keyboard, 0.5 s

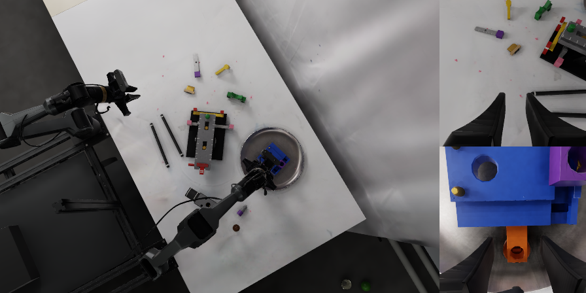R 168 1417 128, 19 96 19, 72 0 -69, 52. L -308 1235 399, 60 75 27, 41 0 -91, 23. Camera 1442, 0 99 16, 100 0 0

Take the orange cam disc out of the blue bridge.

R> d1 r1 s1 x34
